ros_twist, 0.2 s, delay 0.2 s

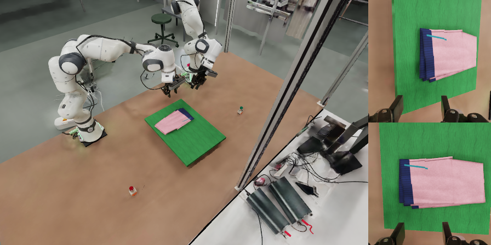R 312 7 323, 0 9 -100, 1 -100 -9, 52. L 304 219 260, -1 -58 -82, -1 -82 58, 53. Camera 1136 -600 1219, -49 43 -76, 65 76 0

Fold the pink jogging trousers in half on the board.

finished: true
